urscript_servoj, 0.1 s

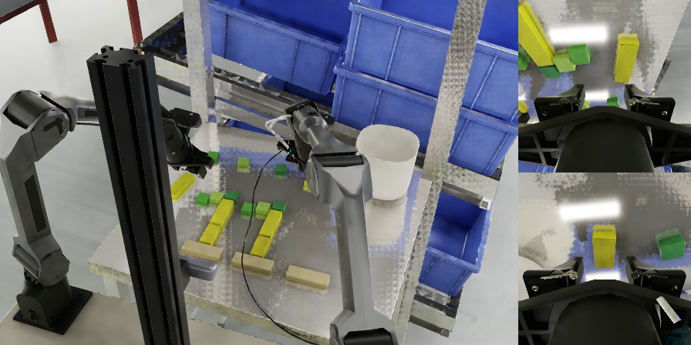R joints 28 132 -118 -21 58 47, 509 -81 35, 39 -6 -92, 17 99 1, 53. L joints -21 94 -60 11 34 -23, 369 178 74, 45 -5 -89, 11 99 0, 54. Camera -555 -334 887, 74 27 -62, 34 -94 -1
servoj([0.4851, 2.3093, -2.0511, -0.3597, 1.0141, 0.8169]) # right
rq_move(97) # right
servoj([-0.3749, 1.6421, -1.0405, 0.1919, 0.5856, -0.4005]) # left
rq_move(93) # left

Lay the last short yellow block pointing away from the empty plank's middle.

servoj([0.4863, 2.3430, -2.0477, -0.3737, 0.9978, 0.8345]) # right
rq_move(95) # right
servoj([-0.2627, 1.6371, -0.9044, 0.1833, 0.3587, -0.2981]) # left
